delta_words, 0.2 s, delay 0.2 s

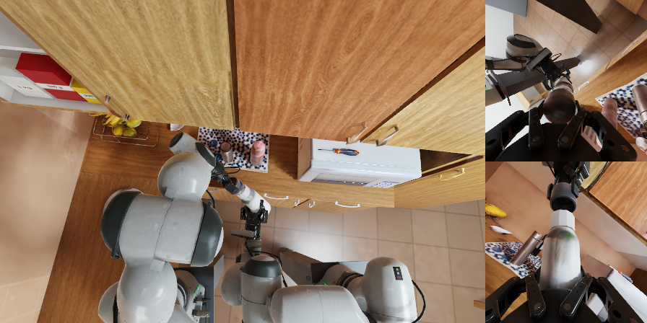R 59 1237 149, 8 -13 99, 77 -62 -14, 79. L -38 1100 193, 53 79 -31, -41 56 72, 68. Camera 1457, 0 96 26, 100 0 0

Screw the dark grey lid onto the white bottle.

R left 5 up 5 tipaway 2 cw 1 tipleft 2 close 40 L right 5 down 7 near 5 tipnear 1 ccw 1 tipleft 1 close 40
